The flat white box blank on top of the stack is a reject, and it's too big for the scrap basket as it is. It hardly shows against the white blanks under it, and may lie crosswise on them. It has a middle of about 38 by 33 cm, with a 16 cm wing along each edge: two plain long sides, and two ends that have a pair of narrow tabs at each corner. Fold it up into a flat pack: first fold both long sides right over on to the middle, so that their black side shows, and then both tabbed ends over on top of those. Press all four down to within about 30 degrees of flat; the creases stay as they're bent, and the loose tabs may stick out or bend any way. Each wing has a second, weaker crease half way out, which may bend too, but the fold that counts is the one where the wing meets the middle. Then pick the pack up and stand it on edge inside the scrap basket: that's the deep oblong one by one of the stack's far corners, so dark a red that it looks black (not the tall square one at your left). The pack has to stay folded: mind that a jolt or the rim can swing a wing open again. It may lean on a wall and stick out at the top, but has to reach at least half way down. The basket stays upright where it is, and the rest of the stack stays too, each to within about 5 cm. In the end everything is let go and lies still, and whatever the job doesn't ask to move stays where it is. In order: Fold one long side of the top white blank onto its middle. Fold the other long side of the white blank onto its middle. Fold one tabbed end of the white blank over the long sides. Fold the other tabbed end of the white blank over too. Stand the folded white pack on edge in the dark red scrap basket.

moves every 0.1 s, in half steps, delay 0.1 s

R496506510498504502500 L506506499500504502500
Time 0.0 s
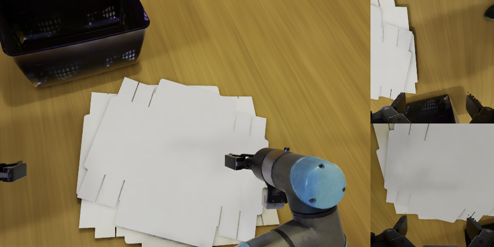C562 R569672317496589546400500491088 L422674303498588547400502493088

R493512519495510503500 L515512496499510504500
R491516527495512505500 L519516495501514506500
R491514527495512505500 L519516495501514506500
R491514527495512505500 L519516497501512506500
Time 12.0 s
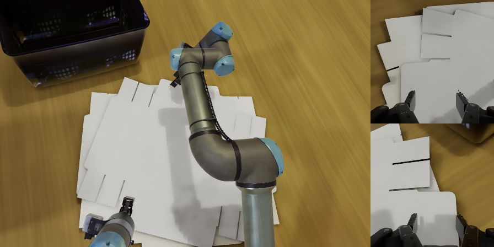C562 R530761432454588487520525595060 L494735289509590543519456588062

R501514504
R501512504
R501510504498500500500
R501512504
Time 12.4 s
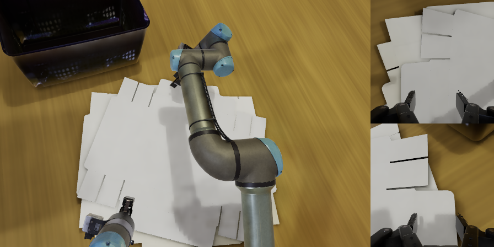C562 R530764433454588486520525595060 L494735289509590543519456588062

R501508504
R502510502
R504506503
R504508503
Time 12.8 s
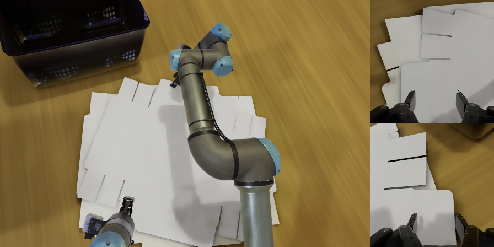C562 R530765433454588486520526594060 L494735289509590543519456588062

R504508503
R502508502
R502506502
R502506502
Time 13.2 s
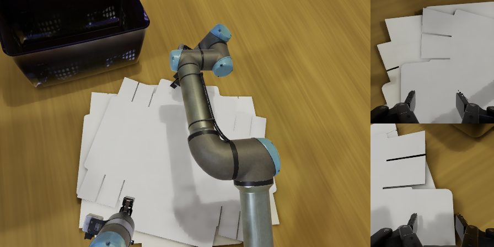C562 R531766433454588486520526594060 L494735289509590543519456588062

R501506504
R501506504498500500500
R502506502
R502508502
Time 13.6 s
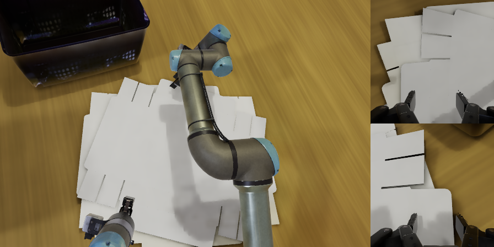C562 R531767434454588485520527594060 L494735289509590543519456588062

R502508502
R504504503
hold
hold
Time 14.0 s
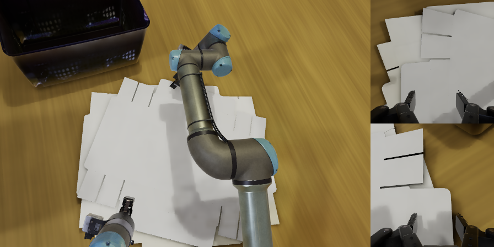C562 R531768434454588485520527594060 L494735289509590543519456588062

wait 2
R500500502
R500502500
R500504500
R500508500
R500504500
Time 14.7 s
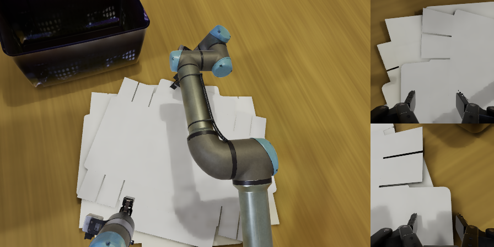C562 R531768434454588485520527594060 L494735289509590543519456588062

R500506500
R500508498
R500504500
R500506500
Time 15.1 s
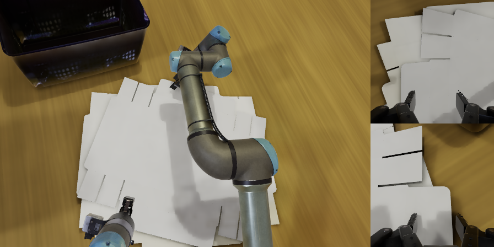C562 R531769434454588485520527594060 L494735289509590543519456588062

R500506500
R500508500
R500510500
R500510498
R500510498
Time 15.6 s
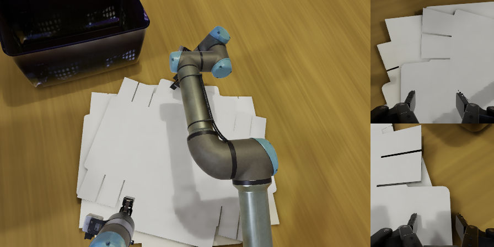C562 R531770434454588485520527594060 L494735289509590543519456588062

R500508498
hold
R500506500
R500508500
R500508500
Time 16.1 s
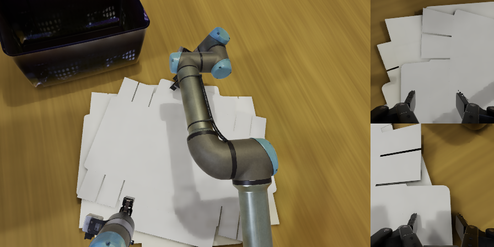C562 R531771434454588485520527594060 L494735289509590543519456588062

R500510498
R500510498
R500508498
R500506500
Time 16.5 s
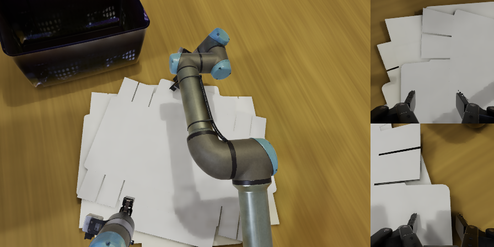C562 R531772434454588485520527594060 L494735289509590543519456588062

R500508500
R500508500
R500508500
R500508500
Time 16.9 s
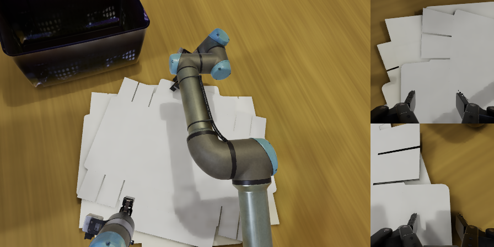C562 R531773434454588485520527594060 L494735289509590543519456588062

R500508498
R500510498
R500508498
R500504502
R500504500
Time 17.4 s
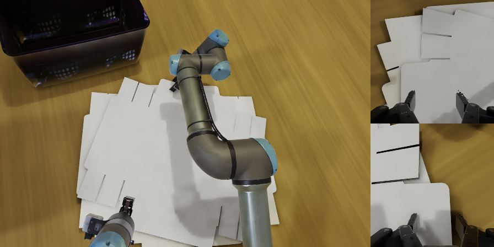C562 R531774434454588485520527594060 L494735289509590543519456588062

hold
hold
hold
hold
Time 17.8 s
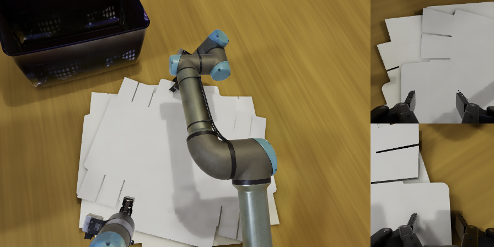C562 R531774434454588485520527594060 L494735289509590543519456588062

R500502500
R498504500
R498506500
R498506498
R498506498
R498506498
R500500500
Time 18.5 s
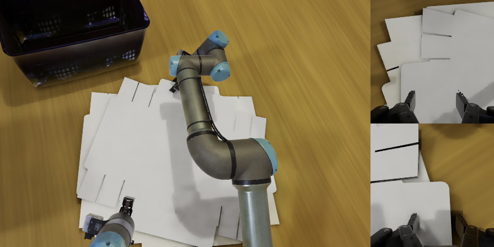C562 R531775434454588485520527594060 L494735289509590543519456588062

hold
R500498498
hold
R494496499
R490494498
R487494496
R487494492
R491494492500500502500
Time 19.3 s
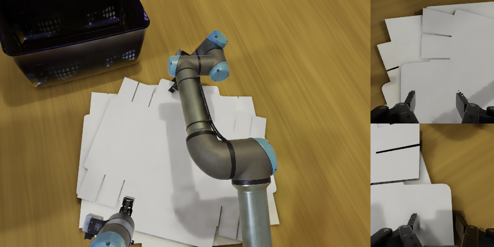C562 R530775433454588485520527594060 L494735289509590543519456588062

R491492492
R493490493
R495488491
R495486493
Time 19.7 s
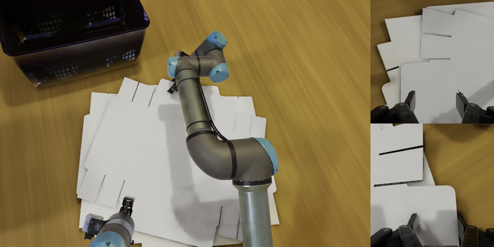C562 R529774432454587484520528594060 L494735289509590543519456588062

R495484493
R495484493
R495482491
R495482491
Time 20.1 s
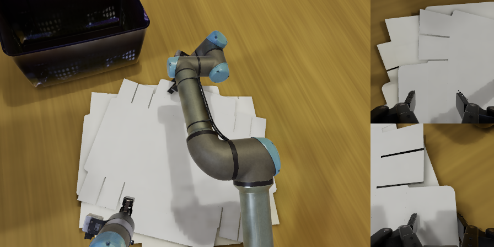C562 R528772430454587484520528594060 L494735289509590543519456588062

R495482491
R495482491
R496482489
R494482489
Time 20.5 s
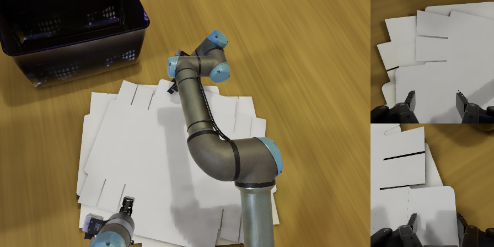C562 R528769428454587484520528594060 L494735289509590543519456588062

R494482489
R495488493
R496492497
R498496500
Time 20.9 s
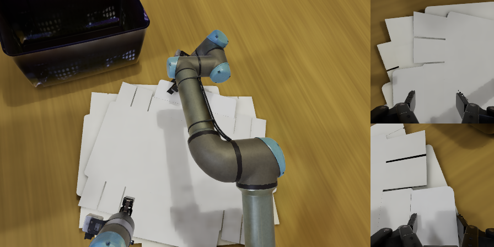C562 R528767427454587484520527594060 L494735289509590543519456588062

R498496500
R498496500
R498496502
R498496502
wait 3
